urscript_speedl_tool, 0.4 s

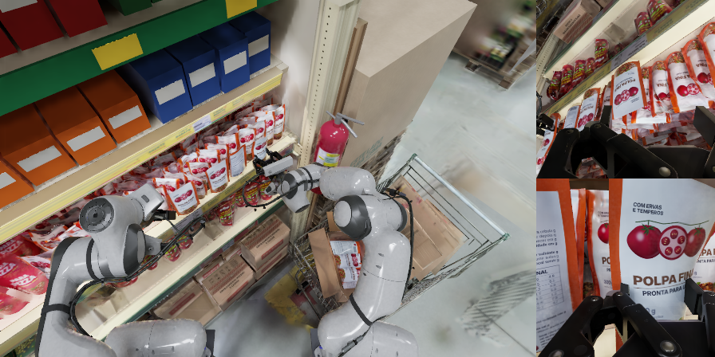R -28 1058 874, -51 1 86, 86 3 51, 59. L -344 840 439, -2 88 47, -100 -3 2, 89. Camera 1133, 1 82 57, 100 -1 0

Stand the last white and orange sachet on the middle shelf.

speedl(in_tool([-0.023, -0.001, 0.002, 0.00, 0.00, 0.00]), a=5) # right
rq_move(199) # right
speedl(in_tool([0.000, 0.000, 0.000, 0.00, 0.00, 0.00]), a=5) # left
rq_move(0) # left
